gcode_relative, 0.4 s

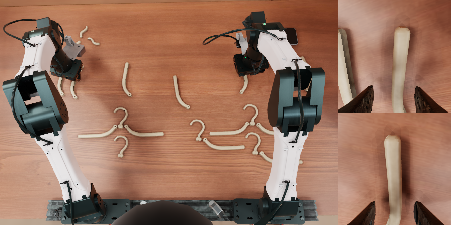R 455 -228 22, 1 0 -100, 17 -99 0, 38. L 450 376 22, 1 1 -100, -30 -95 -1, 39. Camera 13 11 930, 31 3 -95, 0 -100 -3

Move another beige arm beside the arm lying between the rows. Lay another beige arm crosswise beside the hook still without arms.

T1 G91 G1 X-0.3 Y0.4 Z0.4 A0.0 B0.0 C0.0 S39.3
T2 G91 G1 X0.2 Y-0.4 Z-0.2 A0.0 B0.0 C0.0 S39.5
